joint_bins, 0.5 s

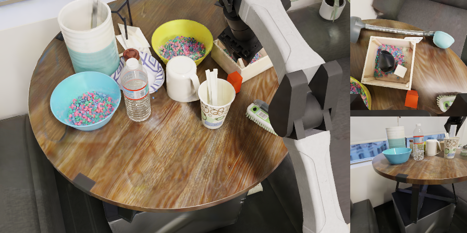R joints -9 139 145 -81 26 66, 491 -116 127, 16 -47 -87, -97 -22 -6, 50. Camera -1 324 792, 50 -27 -82, -47 -88 0

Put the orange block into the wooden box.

128 126 123 129 129 128 173
